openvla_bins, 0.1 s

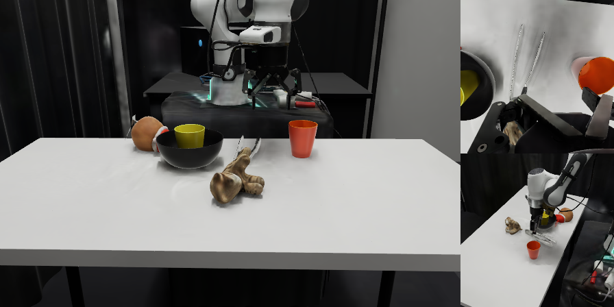R 104 -112 1006, 1 94 34, 100 -3 6, 85. Camera 373, -1 -94 -34

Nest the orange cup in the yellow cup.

138 127 129 128 128 128 255
